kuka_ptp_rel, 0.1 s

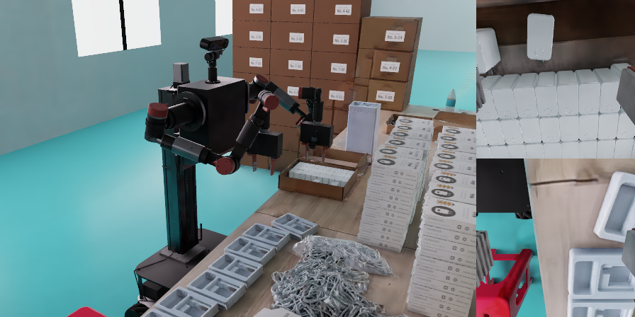R joints 165 -102 -109 -80 34 151 -45, 391 -148 207, 0 1 -100, 100 1 0, 70. L joints -147 -86 144 -99 -56 122 16, 462 207 163, 0 0 -100, -100 -1 0, 70. Torso joints 483. Base. Camera 1192 -1597 859, -50 79 -34, 84 54 0

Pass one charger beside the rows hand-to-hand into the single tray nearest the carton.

SET_base({forward 4.9, left 1.9, turn_left -0.09})
